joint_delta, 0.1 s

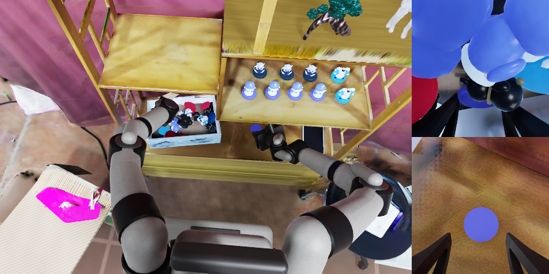R joints -52 44 -83 -85 70 5 9, 496 -149 43, 62 34 -71, 49 -87 0, 56. L joints -61 19 -87 -48 -17 18 -55, 540 253 15, 11 35 -93, -96 29 -1, 43. Camera -28 40 1135, 41 1 -91, 6 -100 1

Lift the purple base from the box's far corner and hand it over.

R500500500500500500500501 L504502500497501498506492
